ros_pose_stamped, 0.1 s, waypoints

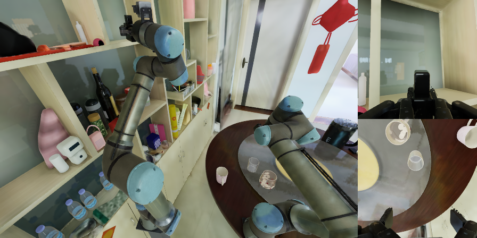R 374 -359 411, 45 1 -89, 0 100 1, 88. L 289 305 1008, 69 70 18, 72 -70 -4, 26. Camera -357 -14 996, 81 19 -55, 17 -98 -9
right_pose: {position: {x: 0.3739, y: -0.3588, z: 0.4110}, orientation: {x: -0.001, y: 0.973, z: 0.005, w: 0.229}}
right_gripper: {position: 0.0876}
left_pose: {position: {x: 0.2888, y: 0.3051, z: 1.0083}, orientation: {x: -0.596, y: -0.237, z: -0.701, w: 0.310}}
left_gripper: {position: 0.0261}

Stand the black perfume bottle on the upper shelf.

left_pose: {position: {x: 0.2881, y: 0.3051, z: 1.0092}, orientation: {x: -0.597, y: -0.236, z: -0.701, w: 0.310}}
left_gripper: {position: 0.0004}
